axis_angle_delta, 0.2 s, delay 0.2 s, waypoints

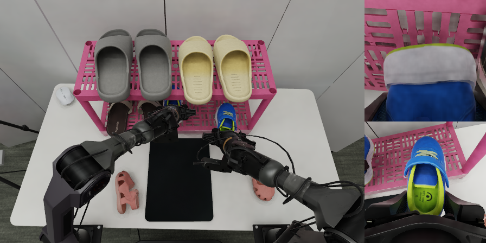R 321 -156 159, 62 -1 -78, -15 -98 -10, 57. L 430 17 128, 60 -9 -79, -1 99 -11, 57. Camera 2 -3 866, 46 -1 -89, 0 -100 1

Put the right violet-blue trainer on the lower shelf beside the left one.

right position: 0.4 0.5 1.1; rotation: 0.58 -0.67 0.46 1.8; gripper: 1.7
left position: 0.0 0.0 0.0; rotation: -0.77 -0.46 -0.44 0.5; gripper: 1.7
